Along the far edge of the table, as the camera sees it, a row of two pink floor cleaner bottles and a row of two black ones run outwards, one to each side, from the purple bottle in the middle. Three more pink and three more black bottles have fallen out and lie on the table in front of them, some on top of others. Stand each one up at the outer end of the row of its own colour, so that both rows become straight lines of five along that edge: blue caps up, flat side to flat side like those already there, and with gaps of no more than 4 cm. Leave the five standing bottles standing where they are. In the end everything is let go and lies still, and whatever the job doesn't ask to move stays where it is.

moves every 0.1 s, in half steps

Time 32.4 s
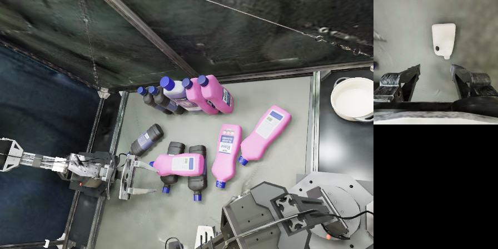C554 R418696224497599516494516401055 L370673273593534484516501599055

L491502508499498504500
L484504517497494509500
L471504533496490515500
L461504545495486519500
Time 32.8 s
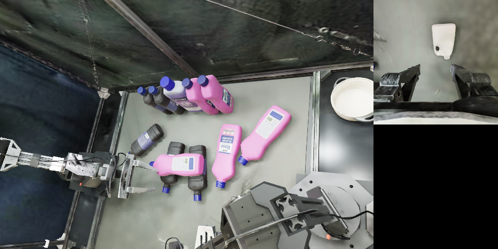C554 R418696224497599516494516401055 L366675275590541486513504599055

L448506557494482523500
L441508560494480525500
L457504546495484519500
L454506544497484519500
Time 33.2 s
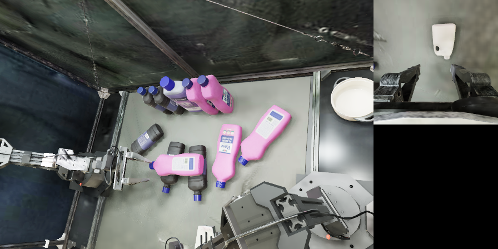C554 R418696224497599516494516401055 L357677283584553493503508600055

L447512545496482523500
L449512545495482521500
L445514545498482523500
L437514547498480523500
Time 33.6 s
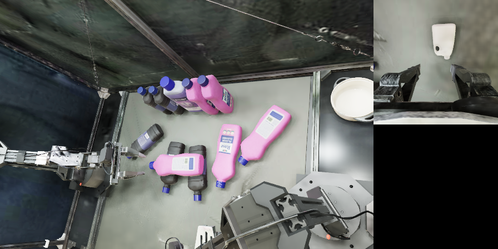C554 R418696224497599516494516401055 L347679290576565500491511599055

L438514543498480523500
L435516539500480524500
L429516540504482526500
L431514540504484524500
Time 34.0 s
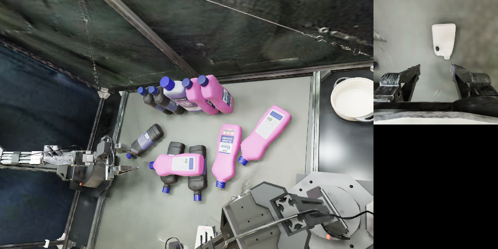C554 R418696224497599516494516401055 L336682296566575507478510597055

L429516538502480524500
L425520535498478525500
L430518530498480525500
L430522528498480525500
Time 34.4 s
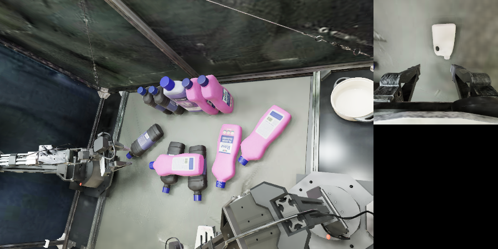C554 R418696224497599516494516401055 L323685301553584513466507594055

L433526523498480525500
L440524520497482521500
L456518517499488516500
L466516514498488512500
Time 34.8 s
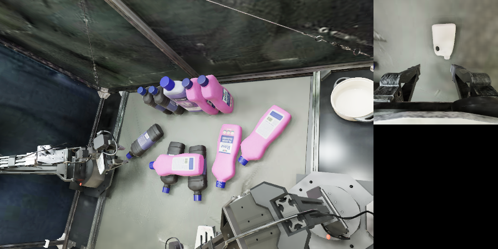C554 R418696224497599516494516401055 L314689304542589516457504590055

L472516513498490512500
L473516510498490512500
L477514510498490511500
L479514509499492508500
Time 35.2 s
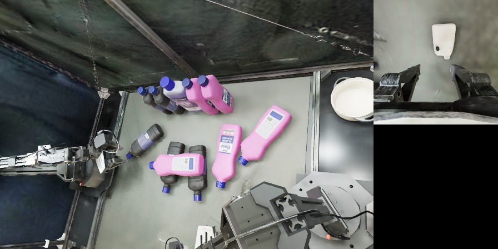C554 R418696224497599516494516401055 L310691305536592517453502588055

L481512509499492508500
L483512509499494508500
L483512507499494508500
L485510507499494508500
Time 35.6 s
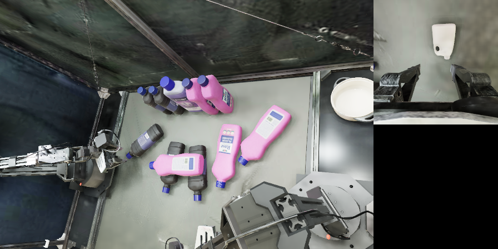C554 R418696224497599516494516401055 L307693306533593517450501587055

L489506506499496506500
L493506505
L497504507
L497502505
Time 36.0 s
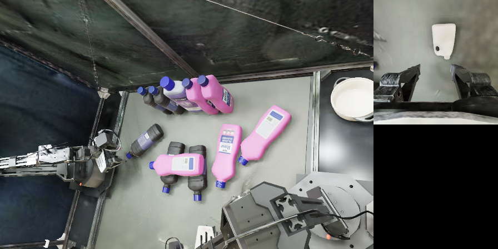C554 R418696224497599516494516401055 L306693306531593517449501586055

L497502505
L499502504
L499502504
hold
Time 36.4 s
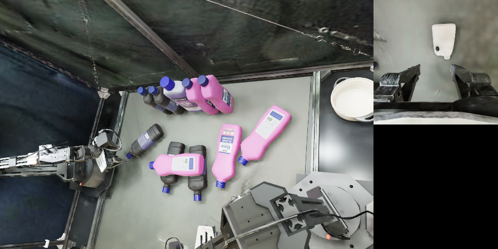C554 R418696224497599516494516401055 L306694306530594517449501586055

hold
hold
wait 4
L504508501
L508516501
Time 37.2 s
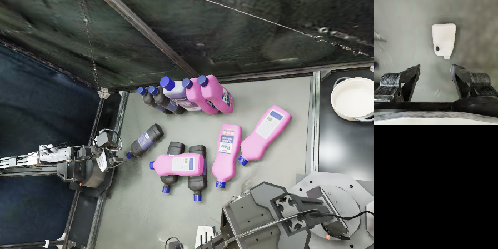C554 R418696224497599516494516401055 L307694307530594517449500586055

L509524503
L504530501
L502532502
L500530502
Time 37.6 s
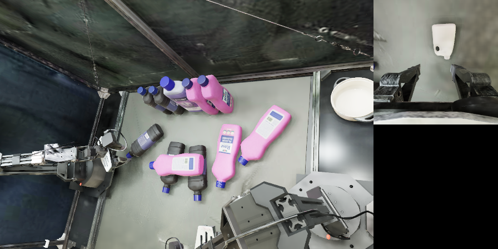C554 R418696224497599516494516401055 L309698307531594518449500586055

L498526502
L496516501
L496514501
L496516501
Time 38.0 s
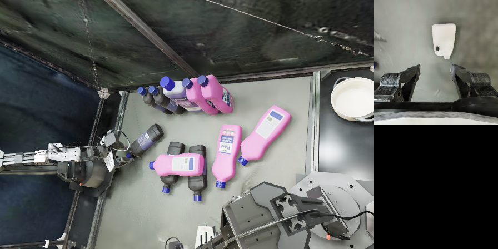C554 R418696224497599516494516401055 L310701308531594518449500586055

L496520501
L496522501
L494514499
L492510499
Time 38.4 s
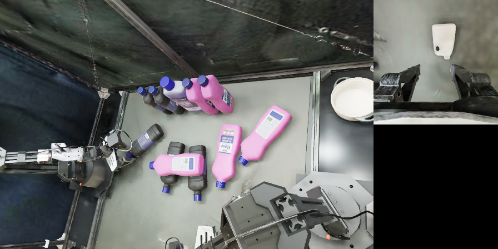C554 R418696224497599516494516401055 L310703308531594518449500586055

L491506497
L491504497
L491504497
L491504497
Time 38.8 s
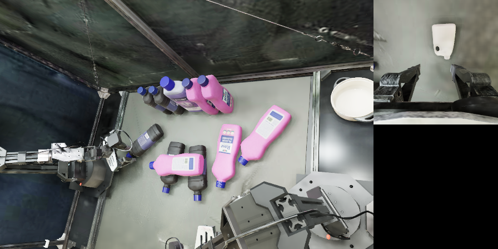C554 R418696224497599516494516401055 L310704308530594517449500586055

L495502497
hold
hold
hold
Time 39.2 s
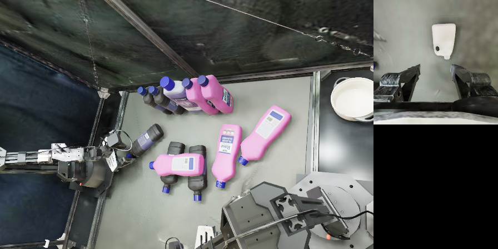C554 R418696224497599516494516401055 L309704308530594518448500586055

hold
hold
L500500500500500500460
L500500500500500500460
L500500500500500500460
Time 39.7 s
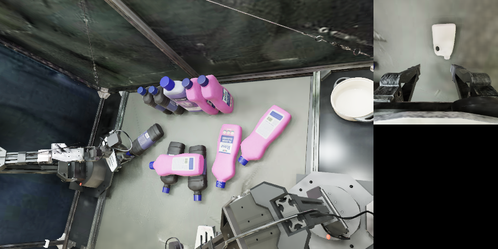C554 R418696224497599516494516401055 L309704308530594518448500586026

L500500500500500500475
L500500500500500500475
L500500500500500500475
R498500502 L502488498497498507490
R497498505 L501476496492498513490
